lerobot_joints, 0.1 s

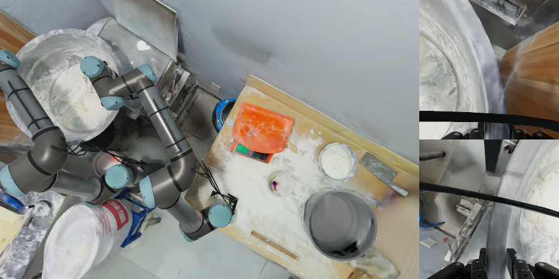R joints 139 -52 43 -83 -91 30, 406 384 304, 4 2 -100, -32 95 0, 30. L joints 146 -71 71 -93 -86 37, 229 892 309, -3 8 -100, -33 94 9, 29. Camera 232 -125 1458, 8 3 -100, 35 -94 0
{"right_j1.pos": 138.6, "right_j2.pos": -52.0, "right_j3.pos": 42.5, "right_j4.pos": -82.9, "right_j5.pos": -91.2, "right_j6.pos": 29.8, "right_grip.pos": 34, "left_j1.pos": 146.2, "left_j2.pos": -70.5, "left_j3.pos": 71.0, "left_j4.pos": -93.3, "left_j5.pos": -85.9, "left_j6.pos": 37.5, "left_grip.pos": 33}

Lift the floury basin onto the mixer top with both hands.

{"right_j1.pos": 137.2, "right_j2.pos": -52.4, "right_j3.pos": 43.0, "right_j4.pos": -83.4, "right_j5.pos": -90.9, "right_j6.pos": 29.4, "right_grip.pos": 0, "left_j1.pos": 144.1, "left_j2.pos": -70.3, "left_j3.pos": 70.3, "left_j4.pos": -93.1, "left_j5.pos": -85.6, "left_j6.pos": 36.3, "left_grip.pos": 0}
